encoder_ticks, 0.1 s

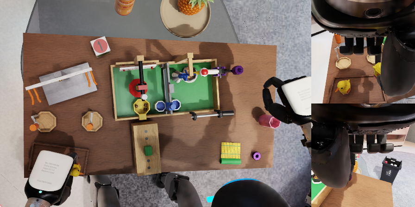R joints -25 -69 -35 12 -37 -38 14, 335 -261 306, 39 12 -91, -88 -24 -41, 0, tips -29 -88 198, -26 -104 208, -11 -72 124, 12 -75 124, 33 -86 130. L joints 36 70 21 -8 25 -26 22, 99 275 265, -7 -25 -97, 97 -23 -1, 31, tips 3 78 200, 4 127 207, 10 76 122, 32 81 120, 54 87 122. Camera 314 189 1016, -4 -18 -98, 3 -98 18
1763,1257,1654,2186,1622,1611,2210,0,-29,-88,198,-26,-104,208,-11,-72,124,12,-75,124,33,-86,130,2457,2840,2292,1956,2327,1747,2296,31,3,78,200,4,127,207,10,76,122,32,81,120,54,87,122

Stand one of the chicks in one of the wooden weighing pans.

1763,1257,1654,2186,1622,1611,2210,0,-29,-88,198,-26,-103,207,-11,-72,124,12,-75,124,33,-86,130,2478,2770,2314,1788,2243,1932,2227,0,3,78,200,4,127,207,10,76,122,32,81,120,54,87,122
